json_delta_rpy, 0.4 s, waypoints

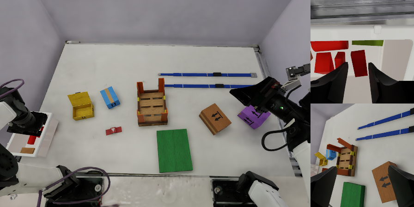R 300 -287 216, 83 47 -29, 18 -74 -65, 91. L 224 499 33, 6 39 -92, 100 -6 4, 34. Camera 9 3 706, 45 1 -89, 2 -100 -1

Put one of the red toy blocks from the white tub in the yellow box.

{"right": {"grip": 1.00}, "left": {"position": {"x": 2.8, "y": 6.7, "z": -10.5}, "rotation": {"roll": 0.3, "pitch": -0.4, "yaw": -0.7}}}
